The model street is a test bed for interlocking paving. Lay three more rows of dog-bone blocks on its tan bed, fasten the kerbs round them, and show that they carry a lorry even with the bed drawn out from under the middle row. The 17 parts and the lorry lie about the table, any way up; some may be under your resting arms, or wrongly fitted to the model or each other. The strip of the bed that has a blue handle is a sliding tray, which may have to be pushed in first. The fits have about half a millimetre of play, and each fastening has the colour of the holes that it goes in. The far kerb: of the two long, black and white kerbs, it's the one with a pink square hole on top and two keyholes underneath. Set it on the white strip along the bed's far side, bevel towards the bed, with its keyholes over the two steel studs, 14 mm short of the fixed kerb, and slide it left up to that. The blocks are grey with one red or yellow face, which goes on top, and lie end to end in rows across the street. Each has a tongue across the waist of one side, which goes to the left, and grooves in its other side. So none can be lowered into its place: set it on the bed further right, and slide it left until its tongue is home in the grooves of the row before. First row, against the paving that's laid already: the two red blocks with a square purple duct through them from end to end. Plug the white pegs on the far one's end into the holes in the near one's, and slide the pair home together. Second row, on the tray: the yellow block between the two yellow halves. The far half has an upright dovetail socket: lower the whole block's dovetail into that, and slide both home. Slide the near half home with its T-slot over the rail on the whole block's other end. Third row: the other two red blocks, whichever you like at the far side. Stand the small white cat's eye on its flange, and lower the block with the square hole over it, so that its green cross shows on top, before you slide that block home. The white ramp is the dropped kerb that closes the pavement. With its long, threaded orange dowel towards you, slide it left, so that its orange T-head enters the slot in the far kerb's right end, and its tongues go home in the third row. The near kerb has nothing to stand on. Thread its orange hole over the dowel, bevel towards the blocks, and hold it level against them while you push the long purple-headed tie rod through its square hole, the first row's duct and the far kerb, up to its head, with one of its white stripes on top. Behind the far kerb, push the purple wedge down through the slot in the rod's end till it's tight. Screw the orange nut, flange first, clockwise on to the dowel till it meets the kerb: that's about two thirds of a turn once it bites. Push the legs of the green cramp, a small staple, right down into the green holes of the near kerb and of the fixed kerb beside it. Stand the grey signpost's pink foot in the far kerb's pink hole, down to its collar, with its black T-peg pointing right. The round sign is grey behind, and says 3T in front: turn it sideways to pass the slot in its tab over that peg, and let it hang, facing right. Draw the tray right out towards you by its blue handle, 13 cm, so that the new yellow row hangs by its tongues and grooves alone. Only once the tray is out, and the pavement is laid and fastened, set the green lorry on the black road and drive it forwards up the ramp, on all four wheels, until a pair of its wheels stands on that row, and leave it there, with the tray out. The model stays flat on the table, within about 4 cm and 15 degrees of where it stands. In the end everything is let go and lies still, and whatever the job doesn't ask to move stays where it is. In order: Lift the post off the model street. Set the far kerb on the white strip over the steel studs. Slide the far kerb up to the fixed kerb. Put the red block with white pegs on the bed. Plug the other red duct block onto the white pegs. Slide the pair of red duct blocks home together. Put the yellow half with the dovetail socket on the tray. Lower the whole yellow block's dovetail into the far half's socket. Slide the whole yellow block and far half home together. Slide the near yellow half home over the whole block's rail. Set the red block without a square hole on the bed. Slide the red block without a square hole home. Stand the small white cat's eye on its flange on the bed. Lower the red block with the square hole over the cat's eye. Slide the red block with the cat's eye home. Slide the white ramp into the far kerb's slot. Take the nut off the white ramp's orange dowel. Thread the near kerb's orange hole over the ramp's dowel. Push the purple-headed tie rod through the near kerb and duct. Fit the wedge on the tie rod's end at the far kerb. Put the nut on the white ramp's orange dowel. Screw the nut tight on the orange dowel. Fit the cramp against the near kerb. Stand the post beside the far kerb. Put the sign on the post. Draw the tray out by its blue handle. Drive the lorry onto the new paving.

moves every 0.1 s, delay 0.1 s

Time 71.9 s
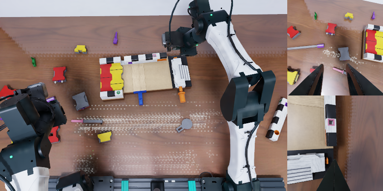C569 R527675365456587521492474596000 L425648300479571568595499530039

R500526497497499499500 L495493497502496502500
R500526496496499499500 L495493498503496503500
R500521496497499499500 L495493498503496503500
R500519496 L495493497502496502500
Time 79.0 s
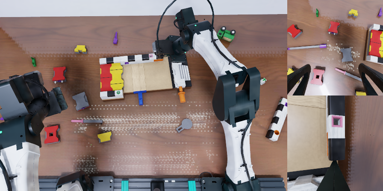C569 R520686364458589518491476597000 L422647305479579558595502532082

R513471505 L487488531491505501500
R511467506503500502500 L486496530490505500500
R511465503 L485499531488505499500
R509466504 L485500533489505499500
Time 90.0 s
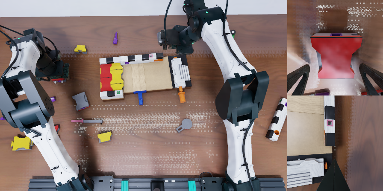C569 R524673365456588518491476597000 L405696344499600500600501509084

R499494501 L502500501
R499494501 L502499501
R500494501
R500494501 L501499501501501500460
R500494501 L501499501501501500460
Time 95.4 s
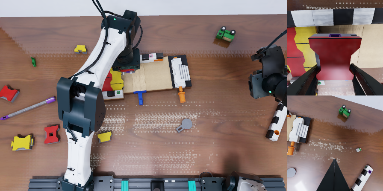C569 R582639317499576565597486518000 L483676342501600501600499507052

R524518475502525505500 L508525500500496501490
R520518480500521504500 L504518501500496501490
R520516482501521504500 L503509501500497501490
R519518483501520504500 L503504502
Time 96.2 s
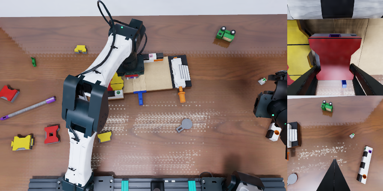C569 R589644304513571569599495486000 L485683341500600500600500508052

R514517490499513502500 L503502503
R513515492499512502500 L503502504
R513515493499512502500 L503502504
R512515493499511501500 L503502503
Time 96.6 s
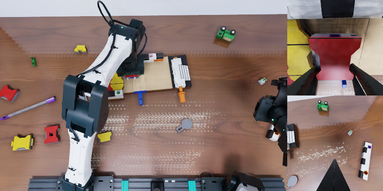C569 R590646301517570570598498478000 L485684341500600500600500508052

R512515492499511501500 L503502504
R512513493498511501500 L503502504
R512512496498509501500 L503501504
R511511498497507500500 L503501504
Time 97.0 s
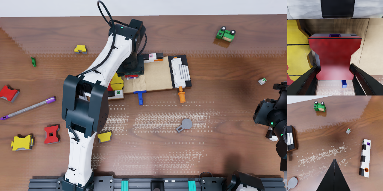C569 R591647299519569570596500473000 L485684341500600500600500508052

R509512498497506500500 L503502504
R508511499497506500500 L503501504
R508511499497506500500 L503502504
R508511499497505500500 L503501504
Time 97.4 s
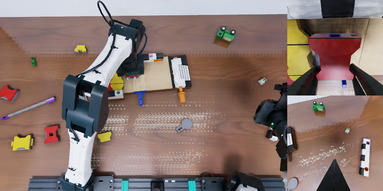C569 R592647299520569570596501472000 L485684341500600500600500508052

R508511499497505499500 L503501504
R508511499497505499500 L503502504
R508511499497505499500 L503502504
R508510500497505499500 L503502504
R508510500497505499500 L503501504
R508510500497505499500 L503501504
R508510500497505500500 L503501504
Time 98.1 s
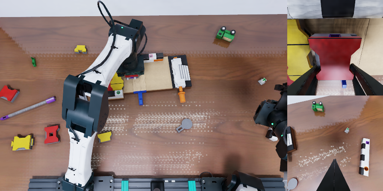C569 R592647299521569570596501471000 L485684341500600499600500509052

R508510500497505500500 L503500504
R506509499497504500500 L503500504
R506509499497503499500 L503500504
R506509500497503500500 L502500504
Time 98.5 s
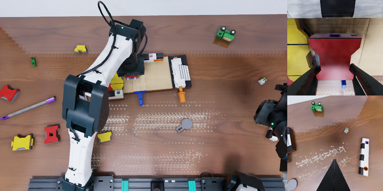C569 R592647299522568570595501470000 L486684341500600499600500509052

R505509500497503500500 L502499504
R505508500498503500500 L501498505
R505507500498503499500 L501498505
R505508500497503500500 L501497505
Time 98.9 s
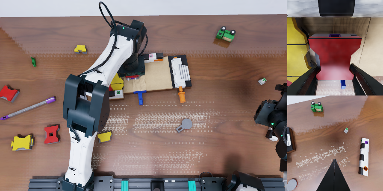C569 R592647299522568570595501470000 L486685340500600499600500510052

R505508499497503500500 L501497505
R505508499498503500500 L501496505
R505507500498503500500 L501496505
R505508500497503500500 L501496505
R505508500497503500500 L501496505
R505507500498503500500 L501496505
R505507500498503500500 L501497505
R505507500498503500500 L500497504
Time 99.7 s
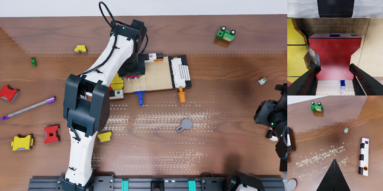C569 R592647299522569570595501470000 L486684341500600499600500510052

R505508500497503500500 L499499502
R505508500497503500500
R505507500498503500500
R505507500498503500500 L497505503
R505507500498503500500 L496508505
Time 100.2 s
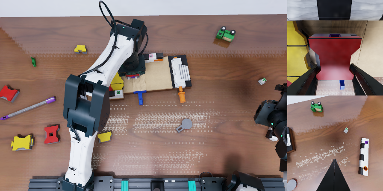C569 R592647299522569570595501470000 L486684342500600500600500510052

R505507500498503500500 L495509504
R505507500498503500500 L495510503
R505508500497503500500 L496510503
R505508500497503500500 L495510504
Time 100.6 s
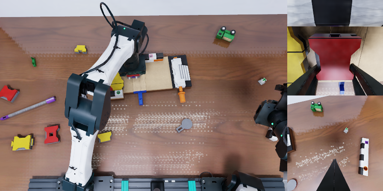C569 R592647299522569570595501470000 L487687343500600501600500510052

R505507500498503500500 L495507503
R505507500498503500500 L495506503
R505507500498503500500 L495506506
R505507500497503500500 L495504506
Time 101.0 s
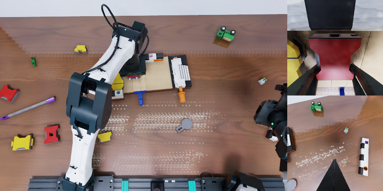C569 R592647299522569570595501470000 L487689343500600500600500510052

R505507500497503500500 L494503505
R505507500498503500500 L494503502
R505507500498503500500 L494503502
R505507500498503500500 L494503502
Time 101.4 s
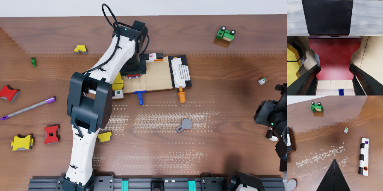C569 R592647299522569570595501470000 L487689344500600501600500510052

R505507500498503500500 L494503502
R505507500498503500500 L494503502
R504507499498503500500 L494503502
R504506499498502500500 L494503502
R504506499498502500500 L494503502
R504505500 L494503502
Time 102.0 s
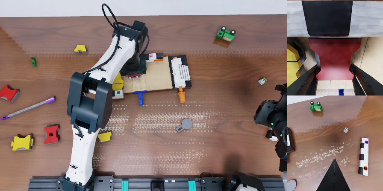C569 R593648298522569569595501469000 L487689344500600501600500510052

R503505500 L493503501
R503506500 L494503501
R503505500 L494503500
R503506500 L495503500
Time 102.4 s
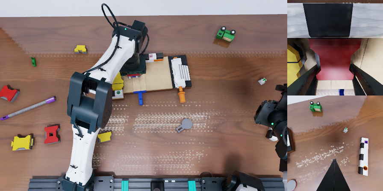C569 R593648298522569569595501469000 L487689345500600501600500510052

R503506500 L495503500
R503505500 L495503500
R503506500 L495503500
R503505500 L495503500
R503506500 L495503500
R503506500 L497503500
R503505500 L498503499
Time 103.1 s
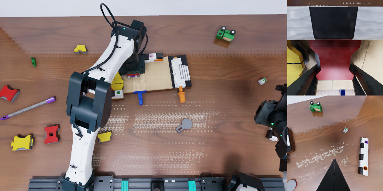C569 R593648298522569569595501469000 L486689345500600501600500510052

R503506500 L499503499
R503506500 L500503498
R503506500 L500503498
R503505500 L500503498
R503506500 L500503498
R503505500 L500503498
R503505500 L500503498
R502504500 L500503498
R502505500 L500503498
R502504500 L500503498
R502504500 L500503498
R502504500 L500503498
R502504500 L500503498
R502504500 L500503498
R502504500 L500503498
R501503500 L500503498
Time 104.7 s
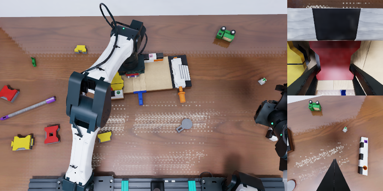C569 R593649298523569568595500468000 L486689345500600501600500510052

L500503498
L500503498
L500503498
L500503498499500500514
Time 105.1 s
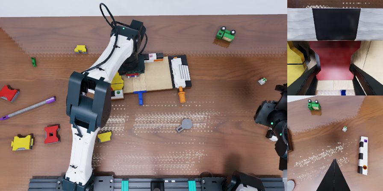C569 R593649298523570568595500467000 L486689345500600501600500510052

L500503498499500500512
L500502498499500500510
L499500498
hold
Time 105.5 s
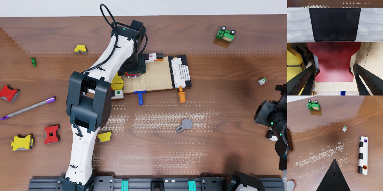C569 R594649298523570568594500467000 L486690345500600501600500509063

hold
L499482498
L499464497
L499447501
L500435508505499499500
L488446514511498498521
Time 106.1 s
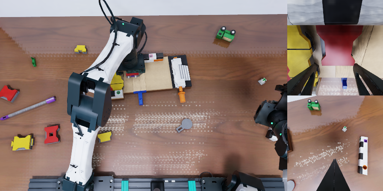C569 R594649298523570568594500467000 L485682342498600495600502510063

L474463514515496498521
L464470509514495499510
L459465501516495500500
L461463499518496500500
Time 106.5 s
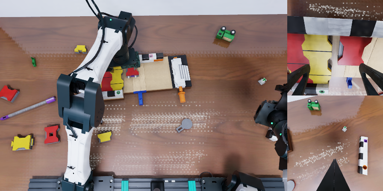C569 R594649298523570568594500467000 L476680346498600503599501516083

L461467493517496501500
L474470495513498501500
L474475490512498501500
L473478488514498501500
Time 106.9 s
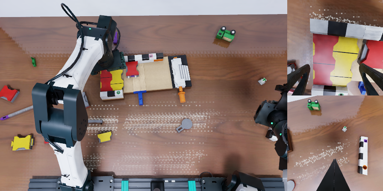C569 R594649298523570568594500467000 L463678345497599515598500521083

L466478483514496502500
L475474490512497501500
L477477488512497502500
L477482485513498502500
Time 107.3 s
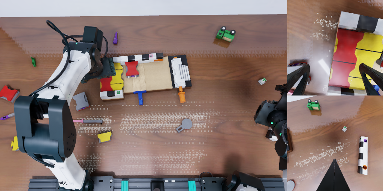C569 R594649298523570568594500467000 L453679340494597523597500526083

L470485477513496503500
L479480486511497503500
L481482485511498503500
L481486483513498503500
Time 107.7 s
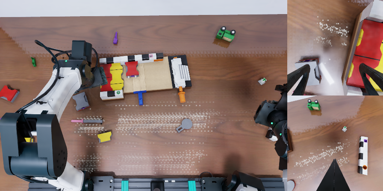C569 R594649298523570568594500467000 L445682333490595530595500531083

L476489476512496503500
L482485483510497503500
L487485487510498503500
L490485490510499503500
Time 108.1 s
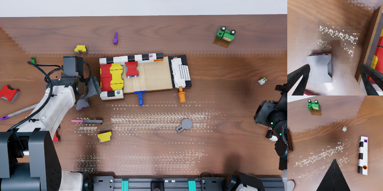C569 R594649298523570568594500467000 L438685325486592536594500535083

L490486489509499503500
L491485492509499502500
L493484495508499502500
L494484497508499502500
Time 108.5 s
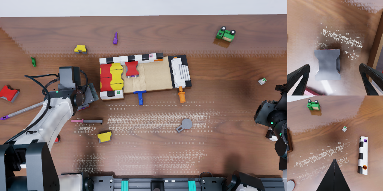C569 R594649298523570568594500467000 L435686320483590540593501537083

L495483499508500502500
L495484499507500502500
L495484500507500502500
L495484500508499501500
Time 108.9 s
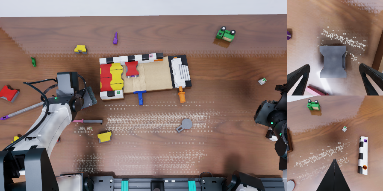C569 R594649298523570568594500467000 L433688317482589541592501538083

L497482502507500501500
L499481504507500501500
L500481506507501501500
L500481506506501501500
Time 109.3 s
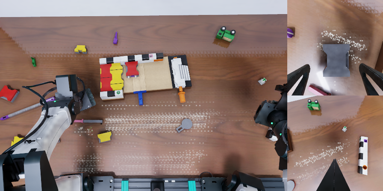C569 R594649298523570568594500467000 L432688316481589542592501539083

L500481506506501501500
L500481507506501501500
L500481507506501501500
L500481507506500501500
L500481507506500501500
L501481507506500500500
L501481507506501500500
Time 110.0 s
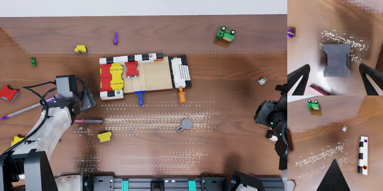C569 R594649298523570568594500467000 L432688316481589542592502539083

L501481507506501500500
L501481507506501500500
L503473509509501500500
L504466512511502500500
L504470511510502500500
L504479508506501500500
L504484507505501500500
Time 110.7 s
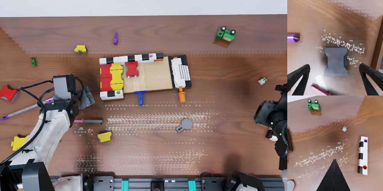C569 R594649298523570568594500467000 L432683317480586547592500539083

L504484507505501500500
L503487506504501500500
L502490505503501500500
L502493504502501500500
L502495503501501500500
L501498502500500500500
L501499502
L501498503
L501496503
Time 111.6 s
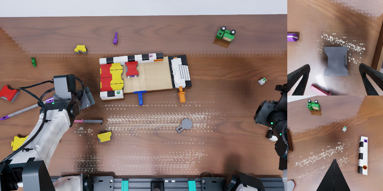C569 R594649298523570568594500467000 L432684317480587546592500539083

L501495503
L501495503
L501495503
L501495503
L501495503
L501495503
L501495503
L501495503
L501495503
L501495503
L500495503
L498504508
L496512512501500500500
L497513510
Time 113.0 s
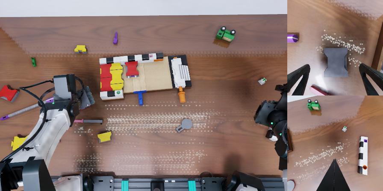C569 R594649298524570568594500467000 L431685318480586547592500539083

L497517506
L496514508
L496515507
L496514504
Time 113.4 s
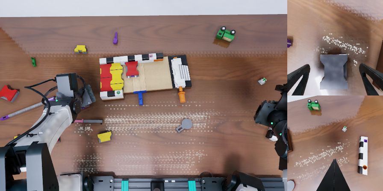C569 R594649298524570568594500467000 L431689321480586547592500539083

L496512504
L496512504
L497510503
L498510502
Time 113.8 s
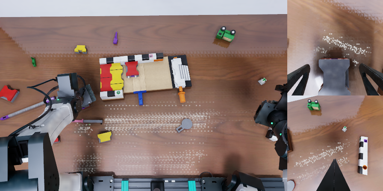C569 R594649298524570568594500467000 L430692323480586547592500540083

L498509503
L497511504
L497509503
L498507501
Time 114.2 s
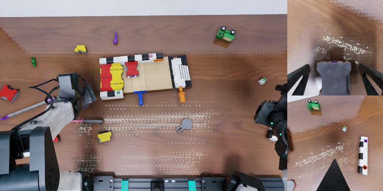C569 R594649298524570568594500467000 L430694324479586547592500540083

L499503501
L499503502
L499503501
L499503502
L499503502
L499503501
L499503501
L499503502
L499503501
L499503501
L499503501
L499503501
L499503502
L500503501
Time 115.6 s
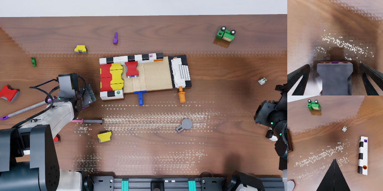C569 R594649298524570568594500467000 L429695324479586547592501540083

hold
hold
hold
L500500502499501499460
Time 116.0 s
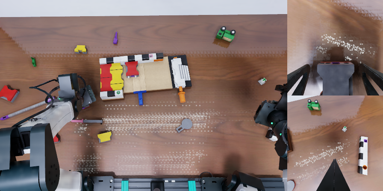C569 R594649298524570568594500467000 L429695324479586546592501539083

L500500501499501499460
L500500501500501499460
L501500500500500499460
L501500500499500499460
